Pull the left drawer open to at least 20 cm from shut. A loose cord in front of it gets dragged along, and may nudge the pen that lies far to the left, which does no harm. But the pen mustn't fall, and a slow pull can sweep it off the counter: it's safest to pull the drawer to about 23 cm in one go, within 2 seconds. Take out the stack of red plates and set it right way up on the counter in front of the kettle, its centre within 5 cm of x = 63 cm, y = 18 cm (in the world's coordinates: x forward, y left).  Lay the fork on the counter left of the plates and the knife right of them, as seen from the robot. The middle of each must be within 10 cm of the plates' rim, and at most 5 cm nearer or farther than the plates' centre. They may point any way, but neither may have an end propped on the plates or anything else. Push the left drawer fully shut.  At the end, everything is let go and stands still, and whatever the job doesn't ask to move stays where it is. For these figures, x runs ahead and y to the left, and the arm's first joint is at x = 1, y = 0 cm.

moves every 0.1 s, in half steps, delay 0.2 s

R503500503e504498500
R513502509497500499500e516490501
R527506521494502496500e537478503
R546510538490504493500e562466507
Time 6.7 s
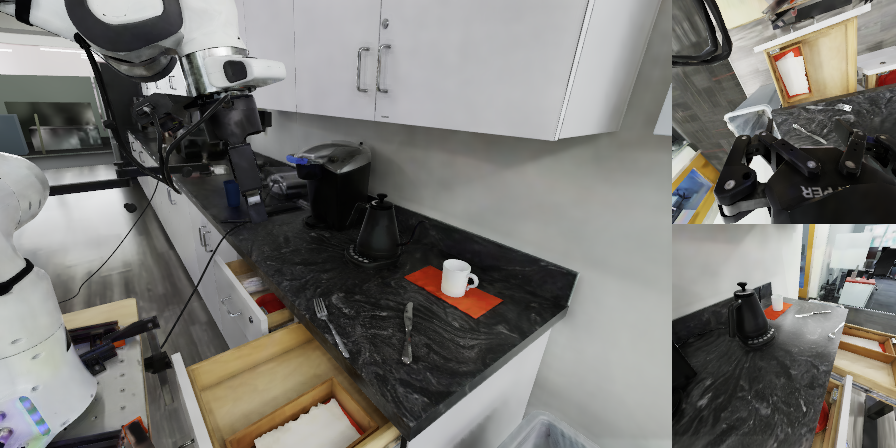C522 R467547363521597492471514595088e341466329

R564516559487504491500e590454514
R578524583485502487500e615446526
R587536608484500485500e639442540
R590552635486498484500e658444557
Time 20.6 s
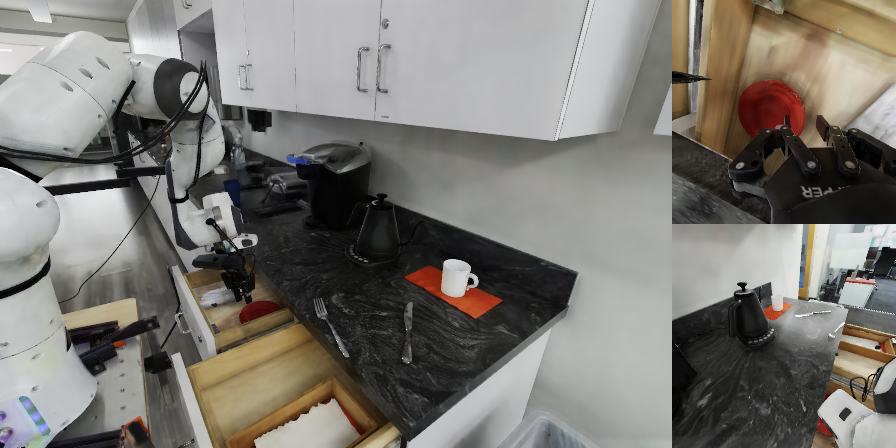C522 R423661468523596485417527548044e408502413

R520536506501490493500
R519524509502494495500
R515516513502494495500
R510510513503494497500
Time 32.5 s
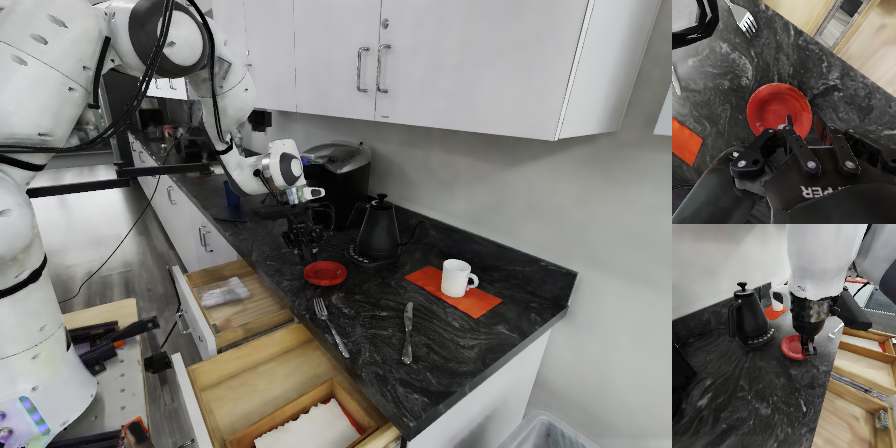C522 R477619465520597484408525532038e420483393

R529500423503470516500e506474464
R529500419503468516500e505472463
R529500414505468515500e504472461
R528498412506468513500e502472462
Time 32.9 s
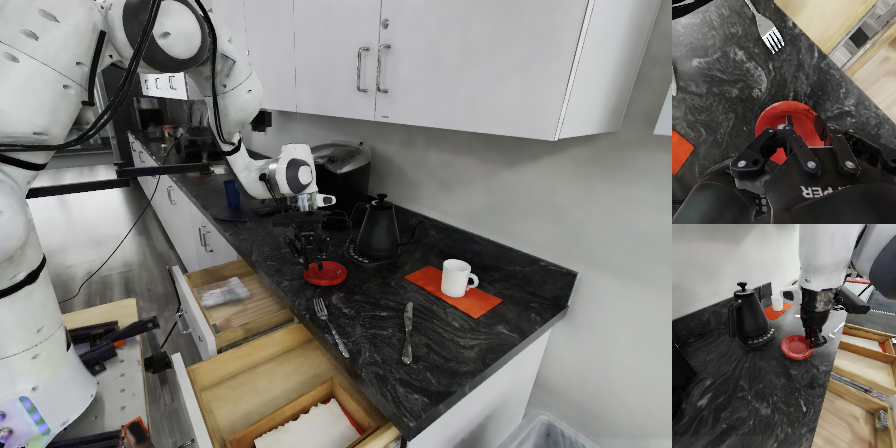C522 R482621454512598484403515518038e422481389

R526498409506466513500e501472460
R525496407508466512500e500472461
R524496408509466511500e499472459
R524494408510468508500e497472460
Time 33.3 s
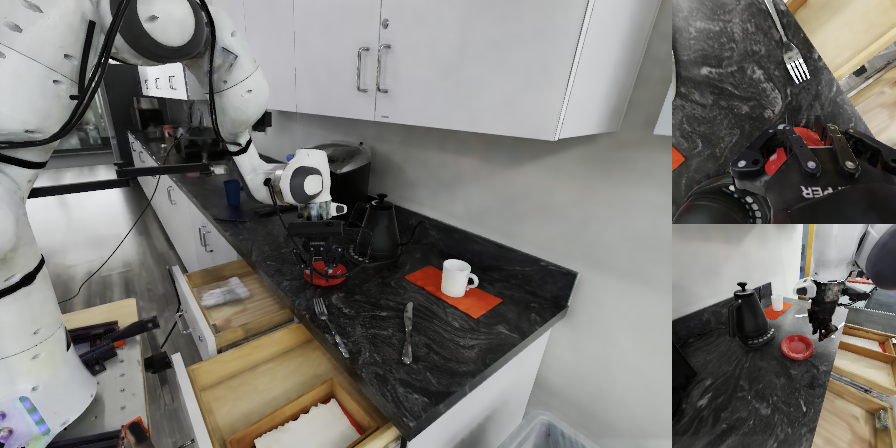C522 R487622440505599487400506502038e425479384

R522494409510468507500e497472460
R520492409511470504500e495474460
R519492412510470502500e493474461
R517492417511472499500e492476464
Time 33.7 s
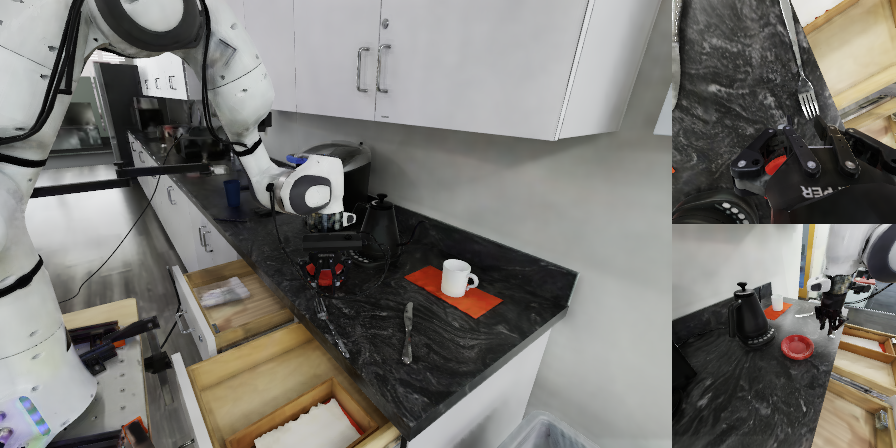C522 R491623426500600491401499486038e426476378

R514490421511474499500e491476467
R512490426510476498500e490478469
R510490431510478498500e489478472
R509488439507480497500e488480475
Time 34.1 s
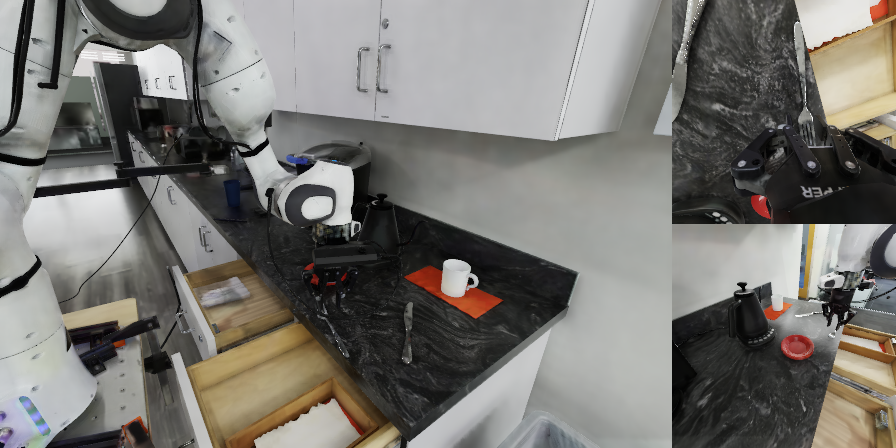C522 R493623414498600495404497473038e426474374

R508488446506484495500e490482478
R509488456506486493500e489484481
R506490466506490493500e489486485
R504490476504492494500e491488489
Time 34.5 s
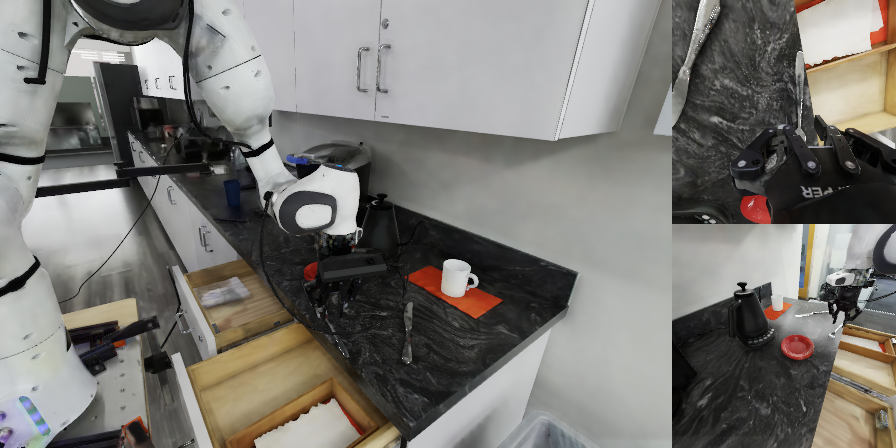C522 R494623405497600498407497464038e426473371

R505490487502496495500e490490493
R506490493502498495500
R507490497502500495500
R505490497502500495500
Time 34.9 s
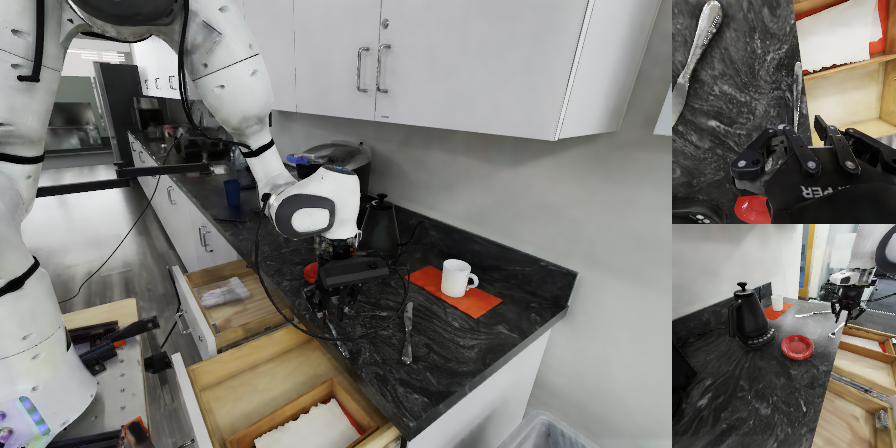C522 R494623403497600499408497461038e426472369

R507490497502500495500
R505490496
R503494497
R501496497
hold
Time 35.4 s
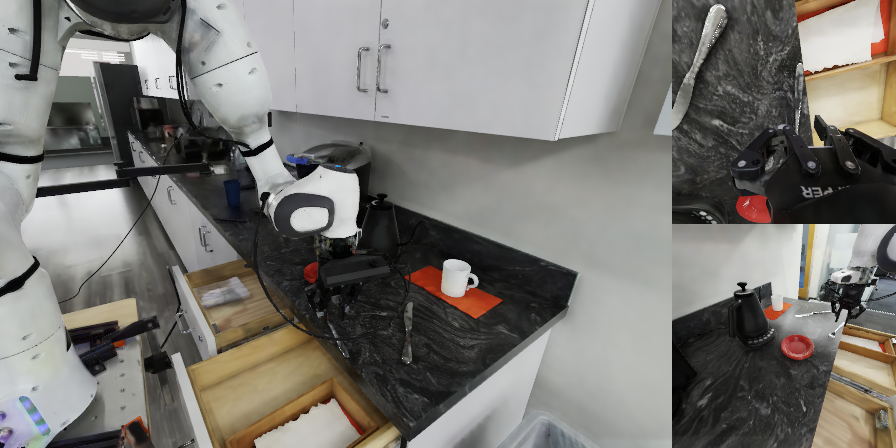C522 R495622402499600500408499461038e425471369

hold
hold
hold
R499524512
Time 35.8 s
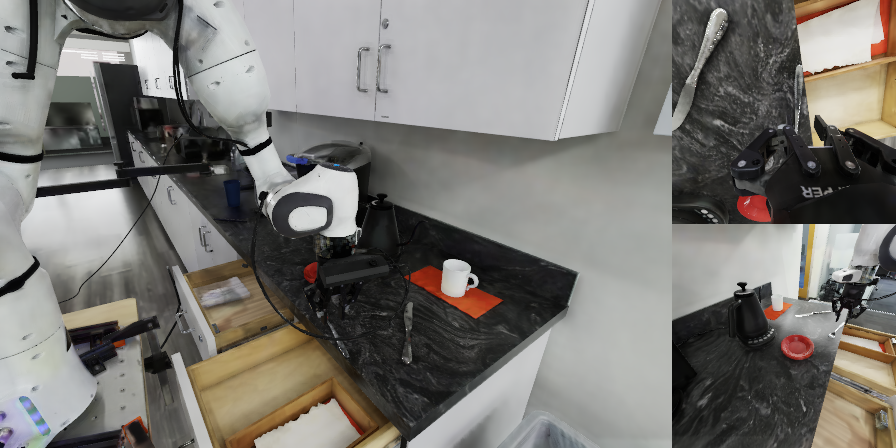C522 R495622402500600500408500461038e425471369

R498546519
R499560518
R500568515
R505554511
R511536510
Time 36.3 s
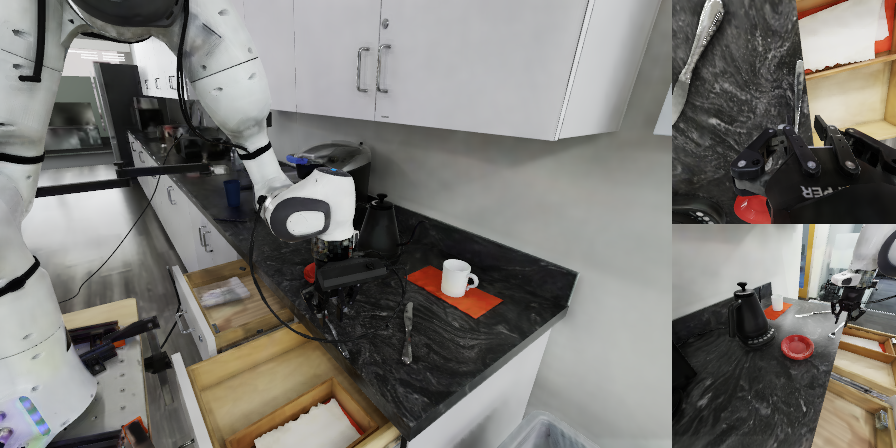C522 R493627403500600500408500460038e427473371

R514522511
R515514513
R515512513
R512512512
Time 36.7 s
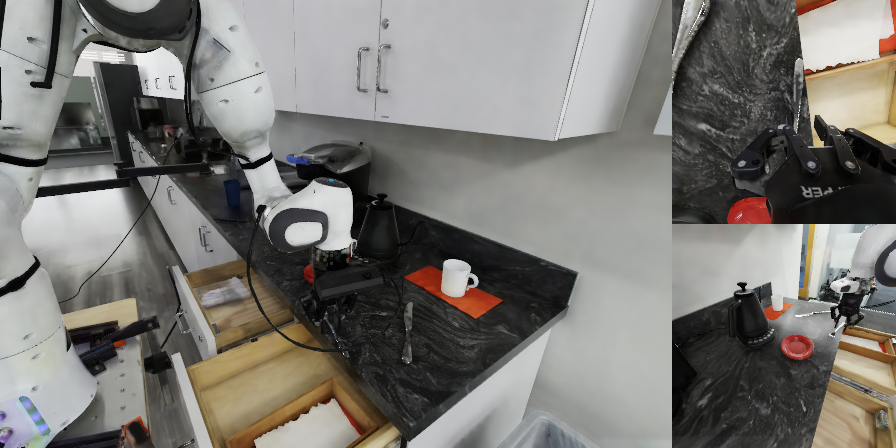C522 R493630403500600499408500460038e429475372

R509512511500502500462
R506512508500502500462
R503508505500502500466
R501504502500502500476
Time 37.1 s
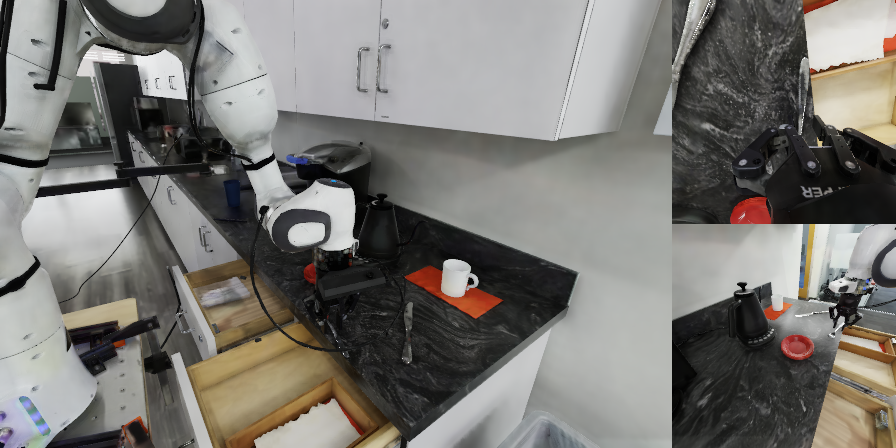C522 R495631404500600500408500460025e430476373

R500498500500502500485
R500496500500502500493
R497496499500502500493
R499496498500502500493
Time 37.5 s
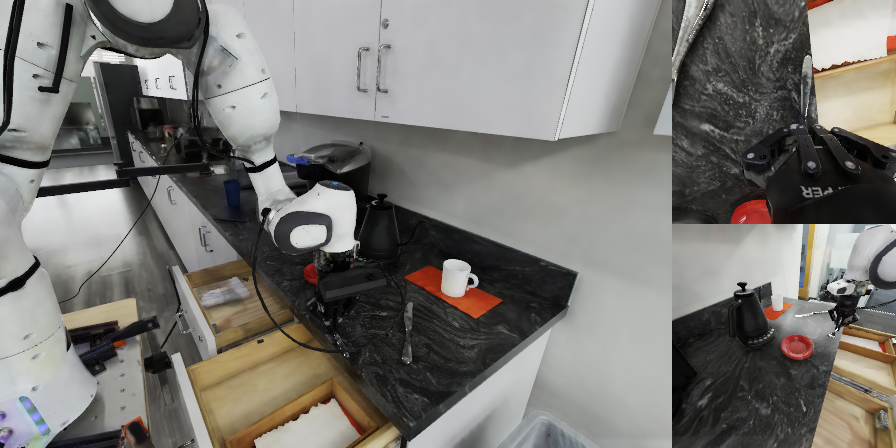C522 R495631405500600500408500461007e430477373

R499496498
R499496498
R499496498
R499496498
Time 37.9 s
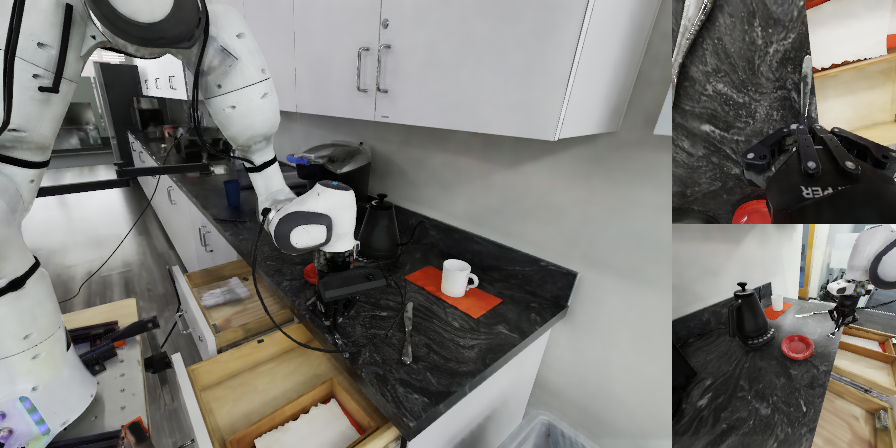C522 R495631405500600500408500462007e429476372

R499456498
R499416498
R497420497
R492436493
R485466487
R481488482
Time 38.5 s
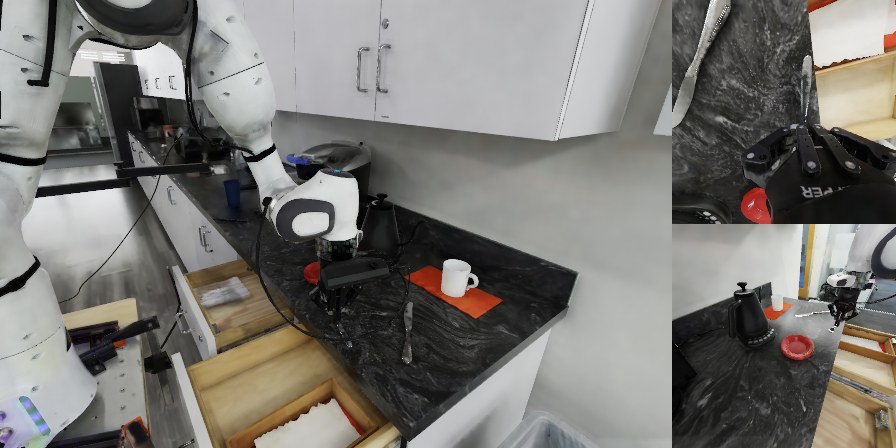C522 R497622407501600501407502462007e427473371

R483498482
R484498483
R490496487
R494492492
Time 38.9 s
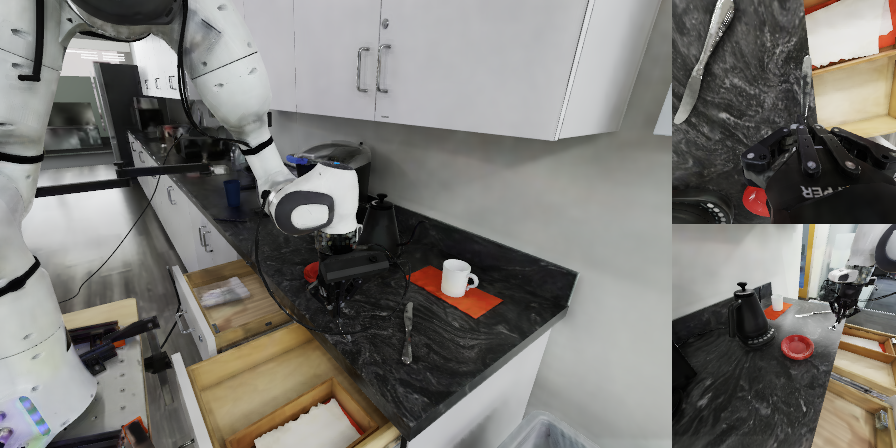C522 R495622406500600501407500462007e425471370

R496492495
R497494499
hold
hold
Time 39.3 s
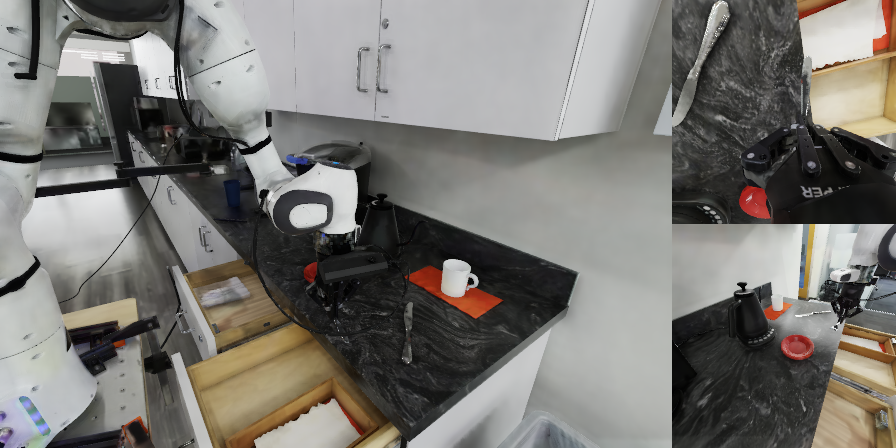C522 R495621404500600500408500462007e424471369

hold
hold
R503502501
R503502501
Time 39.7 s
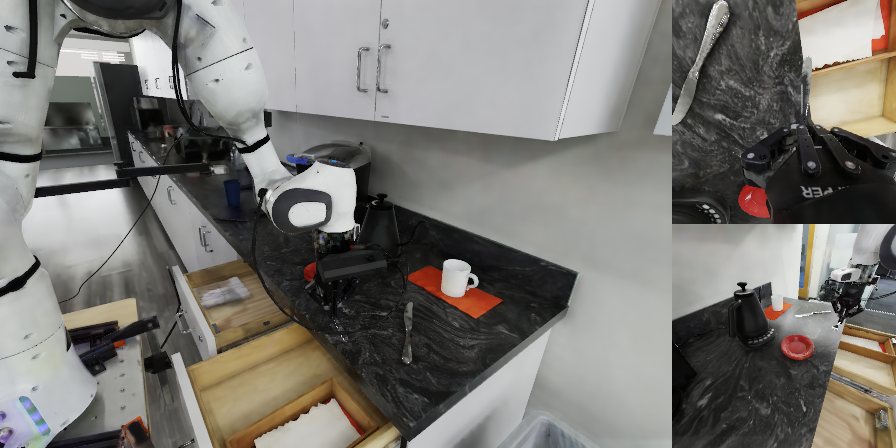C522 R494621405500600500408500462007e424470370

R503502501
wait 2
R495494528500514500494
R486486557500528500494
R486484561500526500494
R484478576500532500494
R484476580500538500494
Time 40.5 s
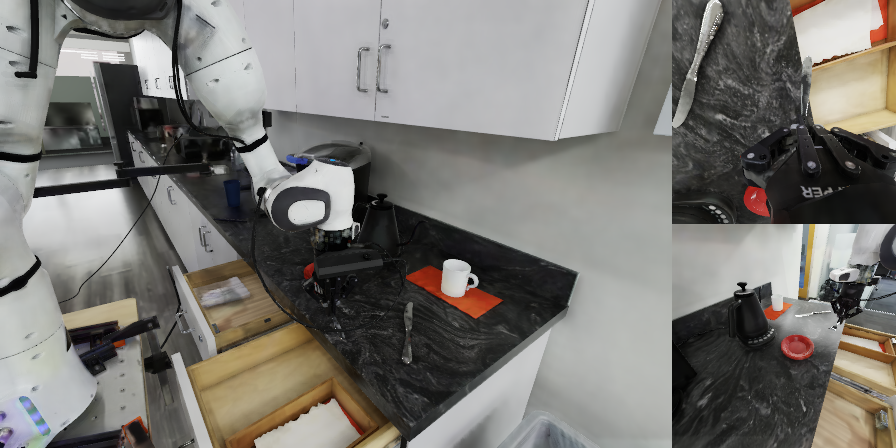C522 R492620411500600499404500472007e422470372

R490478564501534502494
R487480572501536502494
R487482577503540501494
R491486566503534501494
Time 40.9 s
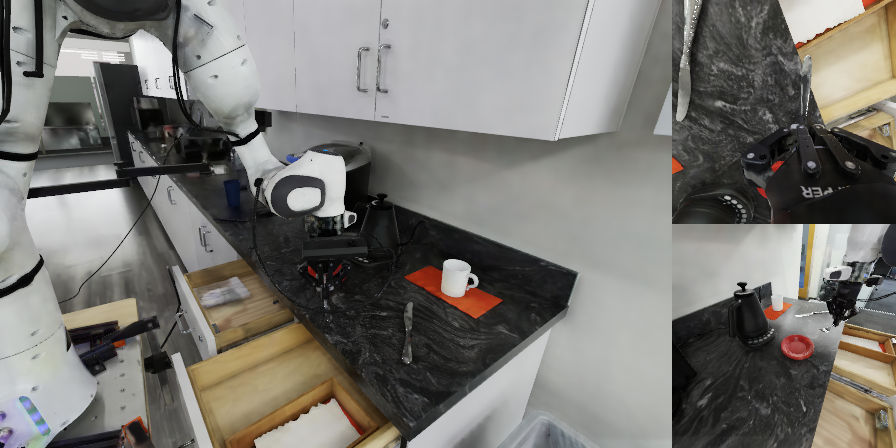C522 R489617420500600499401500487007e420470375

R487492577503536501494
R485496582501540502494
R490500573501536502494
R487506583502538504494
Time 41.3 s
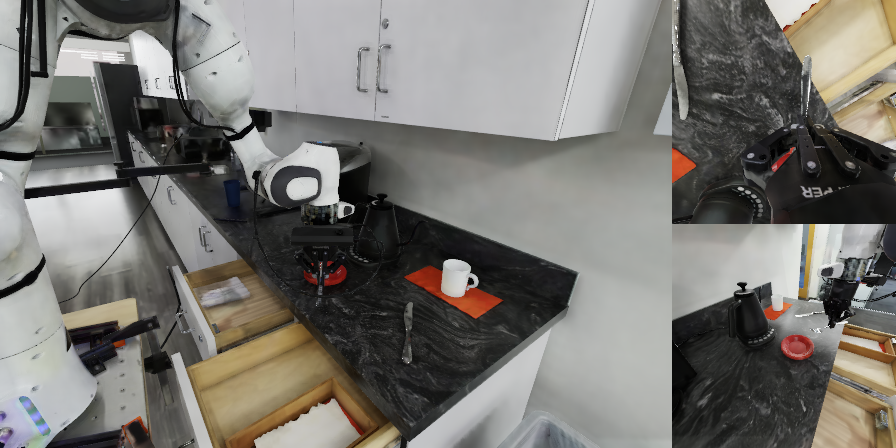C522 R486614430501600499400501506007e417470378

R487512587502540504494
R491514577502536504494
R490516584503538503494
R486514590503542503494
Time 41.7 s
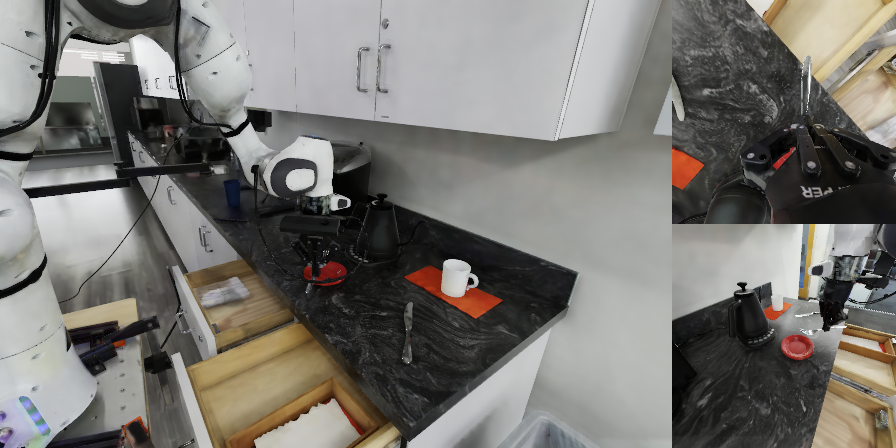C522 R482613442501600499403501526007e415472383

R490514579502536504494
R486514585502536504494
R487514592502540504494
R490514579502536504494
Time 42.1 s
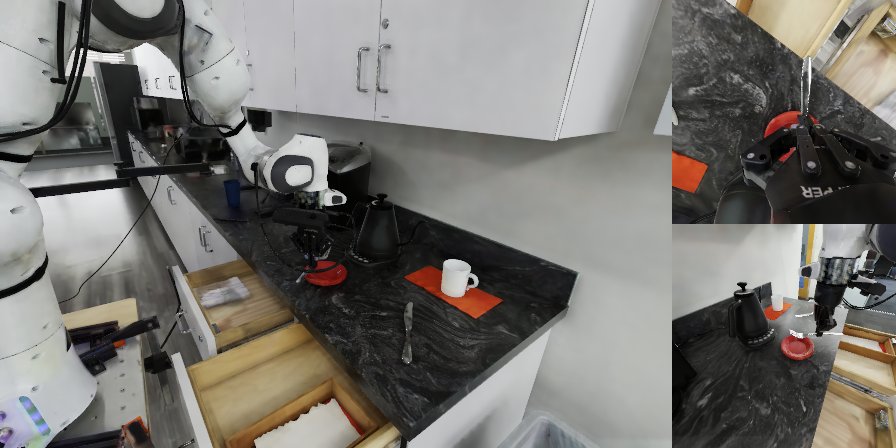C522 R480613451501600499409502541007e414474387

R487516587502538504494
R485516593502540504494
R488516580502534504494
R485518588502536504494
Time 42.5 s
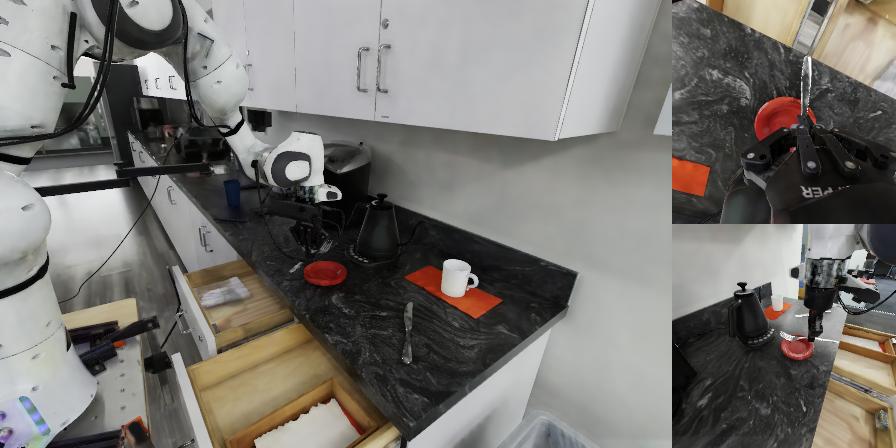C522 R477613462501600499418502558007e412477392

R483518593502542504494
R487518581502536504494
R485526586502538504494
R484536589502544504494
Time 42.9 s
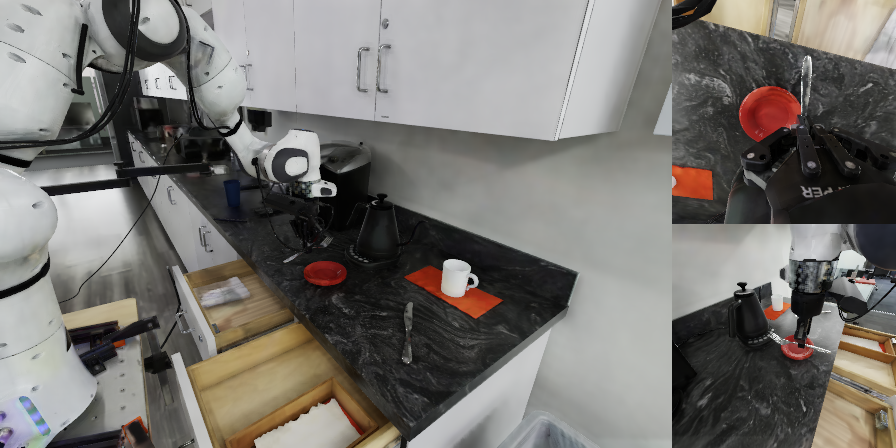C522 R474613473502600499430502572007e410481398

R488564574502534504494
R492590559502522504494
R497608541503510505494
R504598529502506504494
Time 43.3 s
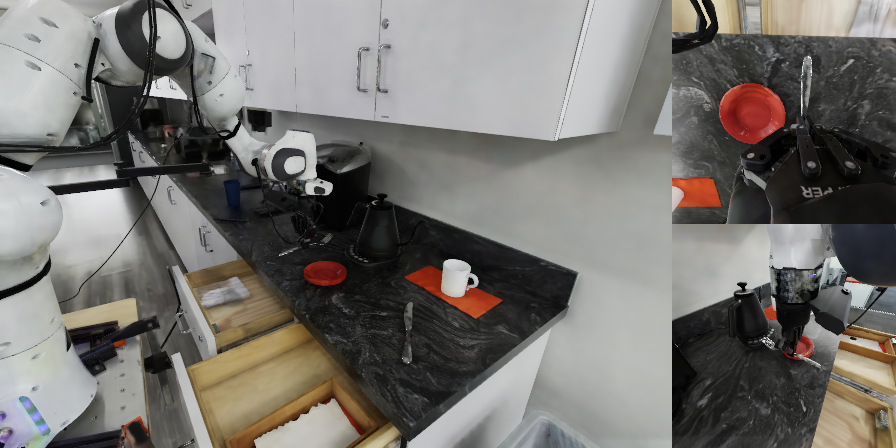C522 R471617482502600499443502582007e410487403

R505582526503504503494
R505554526506504504494
R503532525508502503494
R502520523508502503494
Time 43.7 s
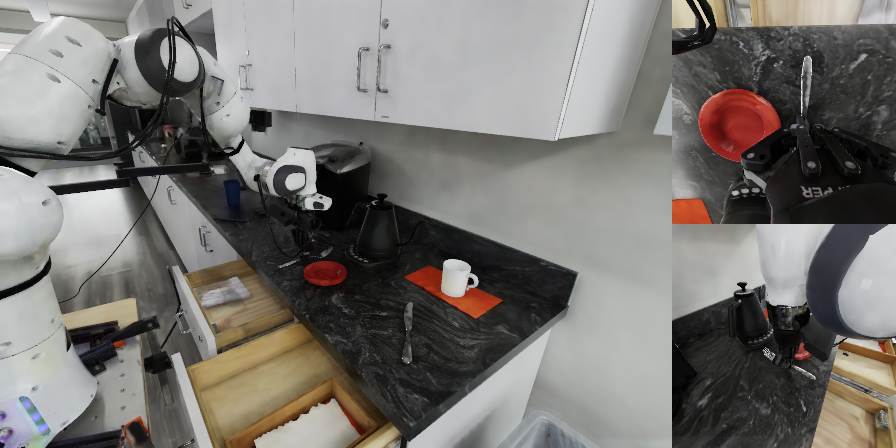C522 R471628483501600496445504583007e411494408

R500516520506502504494
R499516518506502504494
R499518516506502504494
R500516513506502504532
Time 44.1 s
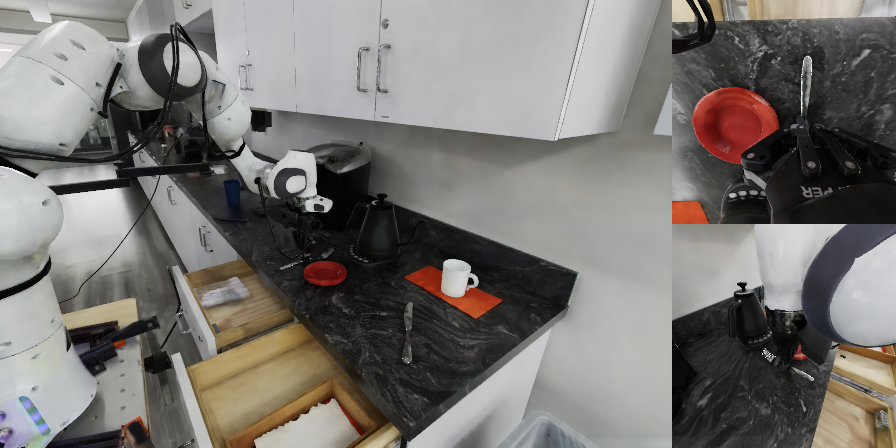C522 R472629484502600497445503583007e411496409

R501514511503500503532
R501508506503498503529
R500504504501496502520
R498500501501496502511
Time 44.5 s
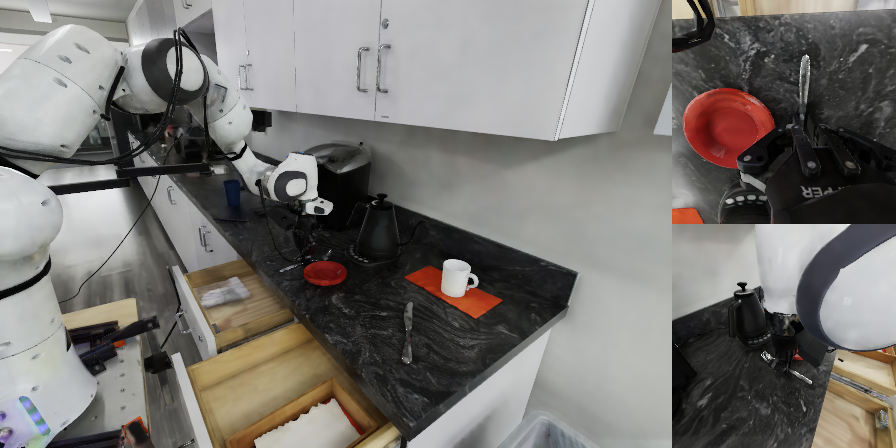C522 R472631486500600500446500584031e412497409

hold
R497498499
R498498496
R498498496
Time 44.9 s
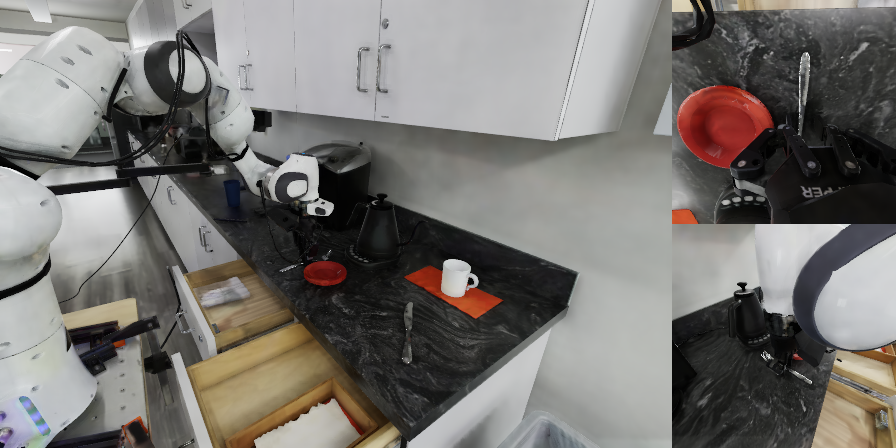C522 R472631486500600500445500584038e412498409

R498498496
R498498496
R498498496
R497498497
R497466497
R497436497
R497406497
R497388493
R496412486
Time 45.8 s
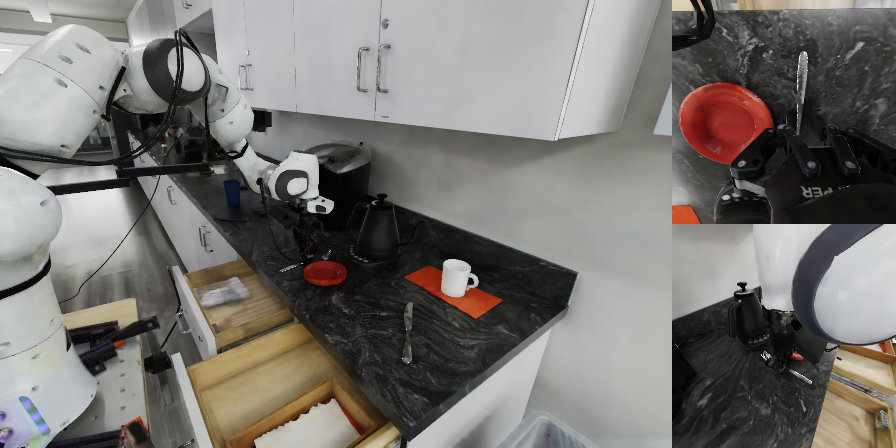C522 R472626488499600501445499584038e412495408

R495446480
R494478477494500496500
R495498474494500496500
R495502474494500496500
